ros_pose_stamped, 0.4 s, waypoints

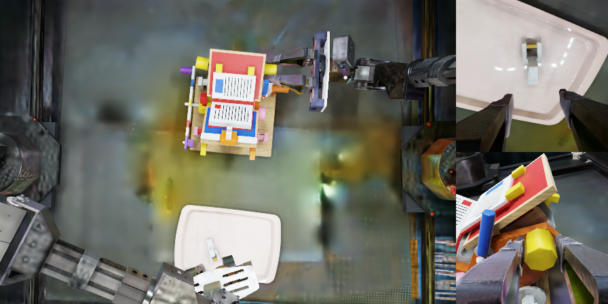R 188 -78 112, 7 100 -1, 99 -7 -14, 23. L -194 29 94, 7 5 -100, -31 95 3, 35. Camera -6 -4 846, 4 1 -100, 1 -100 -1
right_pose: {position: {x: 0.1877, y: -0.0784, z: 0.1124}, orientation: {x: -0.552, y: -0.449, z: -0.479, w: 0.514}}
right_gripper: {position: 0.0234}
left_pose: {position: {x: -0.1941, y: 0.0287, z: 0.0935}, orientation: {x: -0.154, y: 0.987, z: 0.019, w: 0.039}}
left_gripper: {position: 0.0346}

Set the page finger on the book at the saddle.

right_pose: {position: {x: 0.1880, y: -0.0781, z: 0.1122}, orientation: {x: -0.552, y: -0.449, z: -0.478, w: 0.514}}
right_gripper: {position: 0.0000}
left_pose: {position: {x: -0.1887, y: 0.0261, z: 0.0807}, orientation: {x: -0.156, y: 0.987, z: 0.007, w: 0.047}}
left_gripper: {position: 0.0354}
